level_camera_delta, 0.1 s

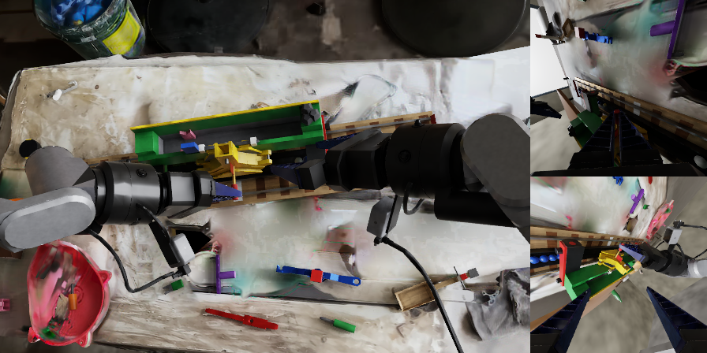R -67 688 220, -81 56 18, -56 -65 -52, 103. L -186 789 192, 67 74 8, -74 67 -6, 10. Camera 855, -16 95 27, 99 17 0

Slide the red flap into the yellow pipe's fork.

R500500500500500500501 L500500503500500499490
